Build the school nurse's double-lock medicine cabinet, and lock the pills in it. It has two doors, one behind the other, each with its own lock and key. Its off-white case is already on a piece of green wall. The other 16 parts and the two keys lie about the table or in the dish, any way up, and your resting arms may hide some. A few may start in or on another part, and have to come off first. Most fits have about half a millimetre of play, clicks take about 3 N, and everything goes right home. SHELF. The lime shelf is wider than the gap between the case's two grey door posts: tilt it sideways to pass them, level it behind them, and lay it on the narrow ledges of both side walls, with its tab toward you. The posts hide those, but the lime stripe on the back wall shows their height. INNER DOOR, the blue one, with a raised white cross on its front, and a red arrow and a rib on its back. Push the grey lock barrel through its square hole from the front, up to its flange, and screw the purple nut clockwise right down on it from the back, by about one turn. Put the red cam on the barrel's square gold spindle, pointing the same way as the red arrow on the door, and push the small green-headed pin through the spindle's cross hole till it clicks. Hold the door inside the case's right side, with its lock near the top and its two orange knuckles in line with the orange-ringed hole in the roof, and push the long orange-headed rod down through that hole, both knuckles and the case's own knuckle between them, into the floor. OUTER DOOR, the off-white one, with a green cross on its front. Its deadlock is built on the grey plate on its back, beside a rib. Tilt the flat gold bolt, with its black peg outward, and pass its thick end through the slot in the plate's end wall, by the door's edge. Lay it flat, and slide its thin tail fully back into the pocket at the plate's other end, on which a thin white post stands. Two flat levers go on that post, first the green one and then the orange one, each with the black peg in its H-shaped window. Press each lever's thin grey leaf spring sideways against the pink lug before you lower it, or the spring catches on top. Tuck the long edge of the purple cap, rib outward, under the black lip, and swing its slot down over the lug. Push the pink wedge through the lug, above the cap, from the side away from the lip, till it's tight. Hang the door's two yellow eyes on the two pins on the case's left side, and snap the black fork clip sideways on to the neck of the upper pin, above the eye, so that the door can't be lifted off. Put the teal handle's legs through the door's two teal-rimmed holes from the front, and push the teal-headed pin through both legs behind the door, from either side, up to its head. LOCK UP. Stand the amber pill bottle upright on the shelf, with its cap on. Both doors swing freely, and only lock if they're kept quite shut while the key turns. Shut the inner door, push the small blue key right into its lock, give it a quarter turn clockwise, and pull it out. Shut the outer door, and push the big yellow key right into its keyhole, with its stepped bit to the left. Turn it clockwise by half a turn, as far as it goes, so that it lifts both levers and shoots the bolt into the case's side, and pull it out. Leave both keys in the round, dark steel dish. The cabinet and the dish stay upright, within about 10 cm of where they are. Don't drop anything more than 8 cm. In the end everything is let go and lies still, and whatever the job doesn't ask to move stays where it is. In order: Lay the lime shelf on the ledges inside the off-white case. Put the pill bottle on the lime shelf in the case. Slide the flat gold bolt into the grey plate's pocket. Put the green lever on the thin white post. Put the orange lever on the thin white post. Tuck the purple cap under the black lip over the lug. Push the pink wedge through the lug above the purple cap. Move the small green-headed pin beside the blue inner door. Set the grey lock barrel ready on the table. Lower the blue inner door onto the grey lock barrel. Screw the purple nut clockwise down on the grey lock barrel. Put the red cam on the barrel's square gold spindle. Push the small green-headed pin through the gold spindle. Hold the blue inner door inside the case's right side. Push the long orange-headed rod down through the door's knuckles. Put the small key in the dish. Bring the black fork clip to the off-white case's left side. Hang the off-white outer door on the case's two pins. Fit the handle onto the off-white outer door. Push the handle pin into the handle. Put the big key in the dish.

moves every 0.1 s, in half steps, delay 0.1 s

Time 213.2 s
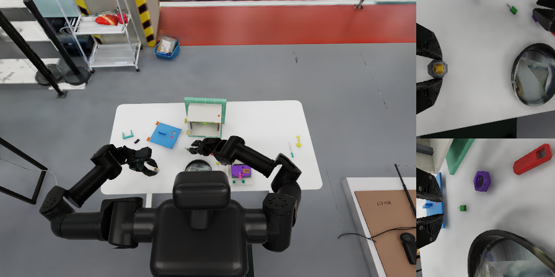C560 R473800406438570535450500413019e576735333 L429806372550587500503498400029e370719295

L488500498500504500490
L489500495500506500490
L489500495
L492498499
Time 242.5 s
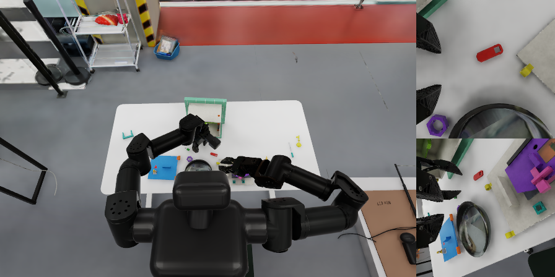C560 R513780371438570535450500413019e618711302 L488812409499600499433498425048e430722350

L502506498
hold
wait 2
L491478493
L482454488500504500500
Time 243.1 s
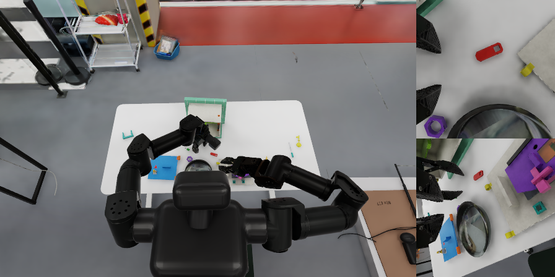C560 R513780371438570535450500413019e618711302 L487812408498600498433498426048e429722349

L465452481500508500500
L456462472500510498500
L451474468500508498500
L473482480502506500500
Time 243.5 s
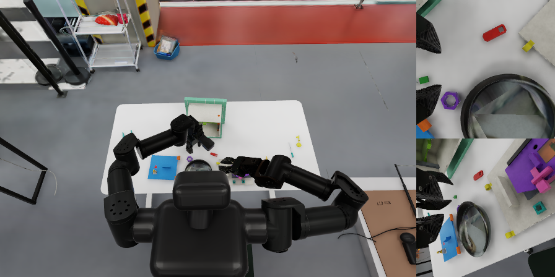C560 R513780371438570535450500413019e618711302 L479805404498600498430498429048e418720348

L479486483500506500500
L477486481500506500500
L472486486500504500500
L482486488
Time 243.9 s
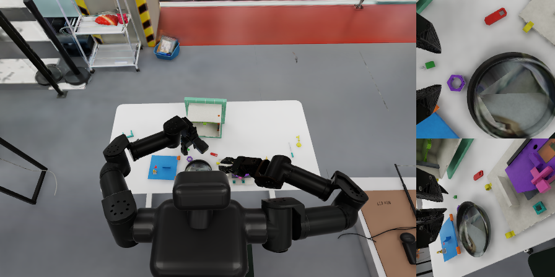C560 R513780371438570535450500413019e618711302 L474802400498600499427498432048e410719346

L487488492500504500500
L489492491
L489492493
L487492494500502498500
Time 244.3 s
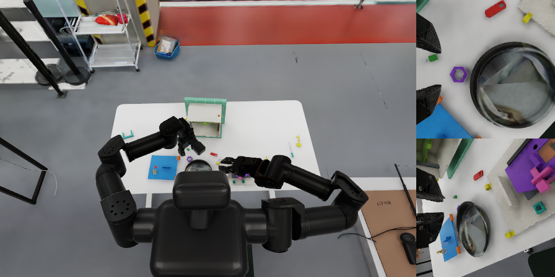C560 R513780371438570535450500413019e618711302 L471801398498600499425498433048e406718344

L489492493
L491494495500502500500
L497496496
L498496498
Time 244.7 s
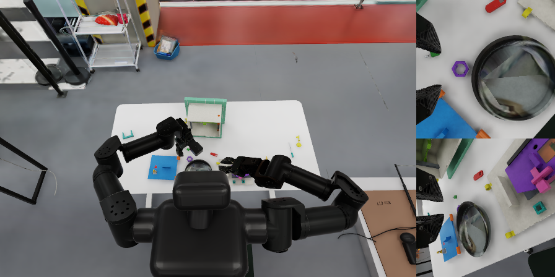C560 R513780371438570535450500413019e618711302 L469800397499600499424498434048e403717343

hold
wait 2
L505520493
L509538489
L510546484
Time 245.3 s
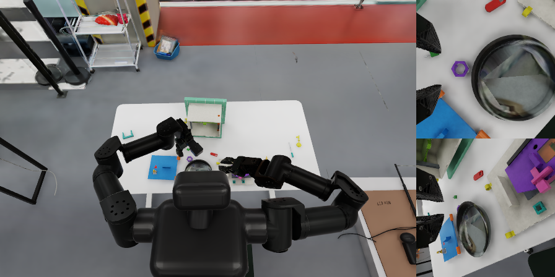C560 R513780371438570535450500413019e618711302 L469801396499600499424498435048e404718343

L507536491
L507524493
L505520495
L505518495
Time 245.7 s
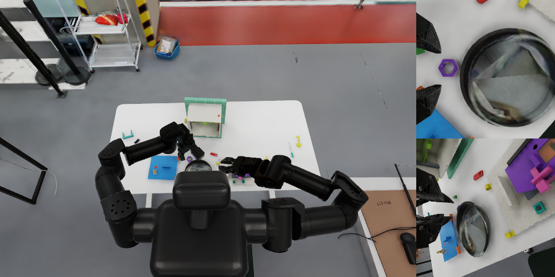C560 R513780371438570535450500413019e618711302 L471808394499600499424498435048e405720342

L503518495
L503516495
L503516495
L505516495
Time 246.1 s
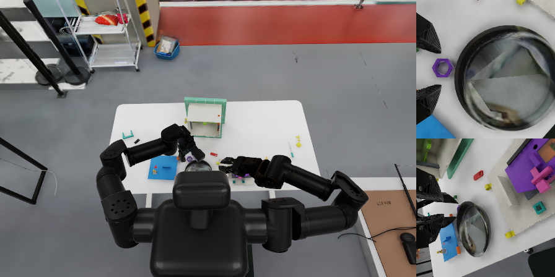C560 R513780371438570535450500413019e618711302 L471811393499600499424498435048e406722342

L504512497
L502508500
hold
hold
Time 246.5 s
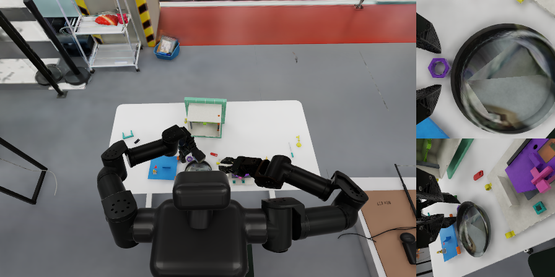C560 R513780371438570535450500413019e618711302 L471813393498600499424498435048e407722342

hold
hold
L502500500502500500460
L500500500502500500460
L500500498500500500461
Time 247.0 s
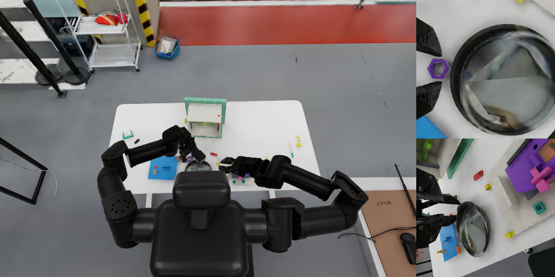C560 R513780371438570535450500413019e618711302 L472813393499600499424499435034e407723342

L498500498500500500471
L498500498500500500471
L498500498500500500471
hold
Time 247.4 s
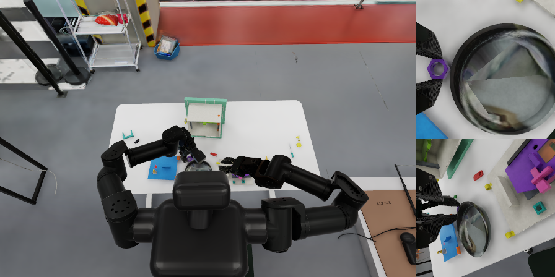C560 R513780371438570535450500413019e618711302 L472813393499600499424499435029e406722342

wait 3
L502472500
L502442500
L503416508
L503408508
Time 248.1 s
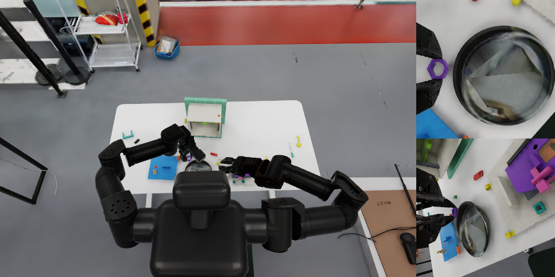C560 R513780371438570535450500413019e618711302 L471806392498600499424498435029e405720342

L503398506
L503390506
L490420501502488498490
L477456495502476498490
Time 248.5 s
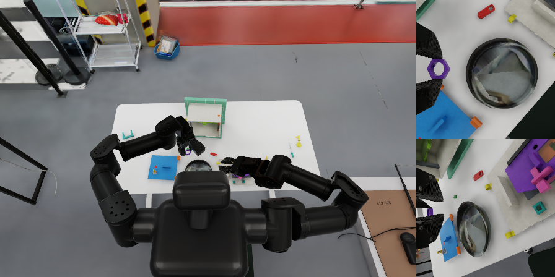C560 R513780371438570535450500413019e618711302 L471787392499600499426498433029e401714343

L461492483500468500490
L459508480500466500490e469494482
L457516478500464500490e469494482
L455516480502464502490
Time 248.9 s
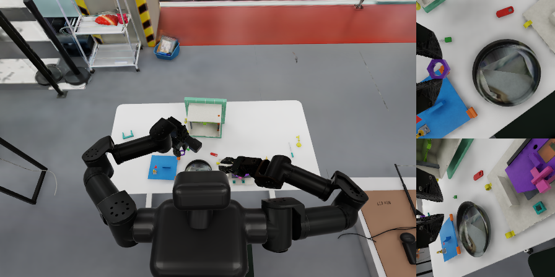C560 R513780371438570535450500413019e618711302 L463785389499600499444498417029e395713340

L457518478500464500490
L456518476500464500490
L457516480500462500490
L459516481500462498490
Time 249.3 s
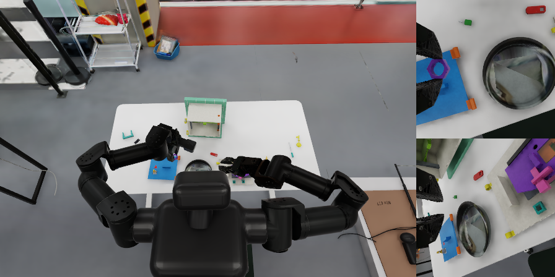C560 R513780371438570535450500413019e618711302 L453789384499600498469498405029e390714335

L457516482502464498490
L457516480502464500490e481502480
L457516480500462500490e485504482
L457514480500464500490
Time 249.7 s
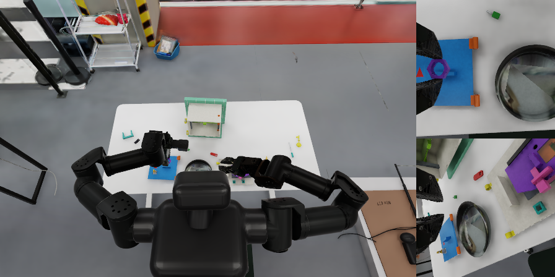C560 R513780371438570535450500413019e618711302 L444793380500600499497499400029e386716330

L457516480500464500490
L457516480500462500490
L476508489500478500490
L481508493500482498490
